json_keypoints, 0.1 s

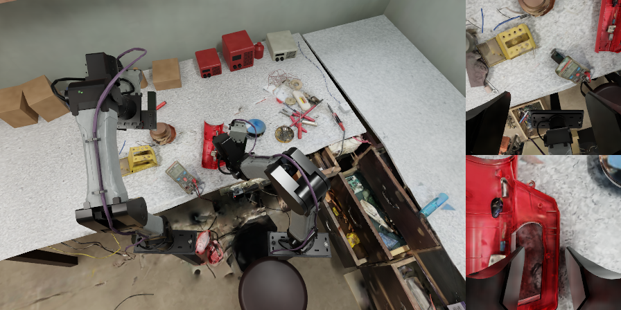R 352 19 24, 80 10 -59, -2 -98 -19, 48. L 277 272 299, 47 0 -88, 0 -100 0, 87. Camera -132 -20 913, 46 2 -89, 2 -100 -1
{"right": {"points": [255.6, 7.1, 95.1, 352.3, 52.8, 30.7, 351.0, -14.3, 17.5]}, "left": {"points": [219.7, 272.0, 405.1, 276.5, 218.6, 299.3, 276.9, 325.6, 299.6]}}

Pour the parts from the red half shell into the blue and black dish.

{"right": {"points": [255.8, 3.5, 91.6, 350.2, 50.7, 25.1, 349.2, -16.3, 11.3]}, "left": {"points": [219.6, 271.9, 405.1, 276.3, 218.5, 299.4, 276.8, 325.5, 299.6]}}
